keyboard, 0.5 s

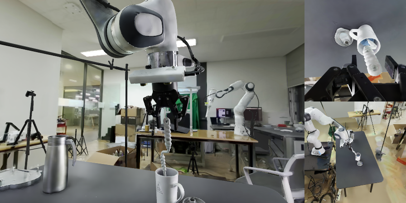R 48 39 466, 10 95 29, -92 -3 39, 52. Camera 344, 0 -8 100, 100 -1 0

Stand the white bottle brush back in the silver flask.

> d1 f3 w1
